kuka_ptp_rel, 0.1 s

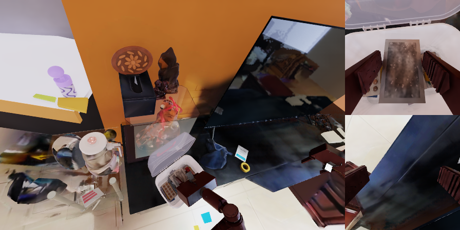R joints 18 25 29 -115 79 97 -90, 397 -423 221, 2 -2 -100, 69 72 1, 91. L joints 18 65 -26 -115 7 99 -81, 469 312 130, 63 23 -74, 35 -94 0, 54. Camera 287 535 865, 60 -25 -76, -18 -97 18

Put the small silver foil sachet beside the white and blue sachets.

R: GRIP(92.0)
L: GRIP(47.1)
